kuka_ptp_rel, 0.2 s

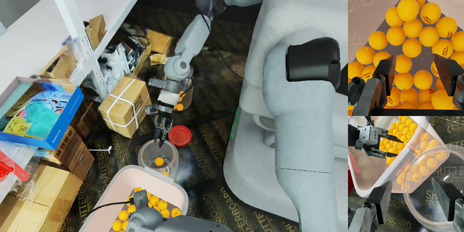R joints -6 69 -67 97 105 -22 16, 317 231 284, 0 76 -66, 63 -51 -58, 53. L joints 90 -26 -25 -86 -9 13 40, 305 463 125, 28 -22 -94, -82 -57 -11, 47. Camera 129 578 1023, 19 -54 -82, -94 -33 0

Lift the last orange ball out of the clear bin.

R: PTP_REL {A1 0.03, A2 -1.99, A3 1.81, A4 2.57, A5 3.18, A6 0.17, A7 0.82}
R: GRIP(52.7)
L: PTP_REL {A1 -4.72, A2 -1.35, A3 3.96, A4 1.98, A5 2.73, A6 3.06, A7 1.03}
